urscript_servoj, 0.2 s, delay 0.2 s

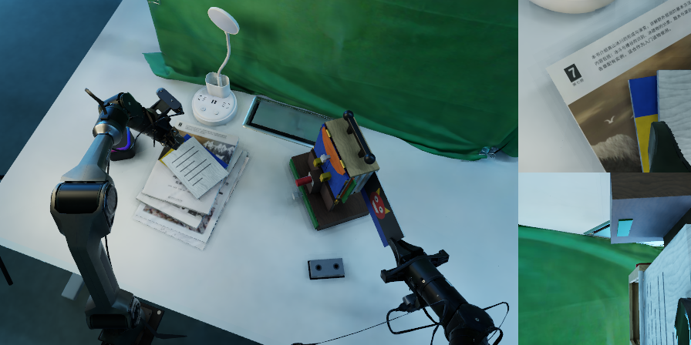R joints -13 80 -38 81 44 71, 342 -218 169, 65 56 -52, -62 78 6, 4. L joints 18 116 -92 -27 61 60, 454 374 91, 31 -31 -90, -47 -87 13, 21. Camera 31 -19 1020, 39 15 -91, 35 -94 0
servoj([-0.2253, 1.3910, -0.6670, 1.4205, 0.7729, 1.2367]) # right
rq_move(245) # right
servoj([0.3059, 2.0178, -1.6124, -0.4697, 1.0569, 1.0443]) # left
rq_move(201) # left

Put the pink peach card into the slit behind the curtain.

servoj([-0.1649, 1.4067, -0.7334, 1.3394, 0.7242, 1.3537]) # right
rq_move(255) # right
rq_move(204) # left
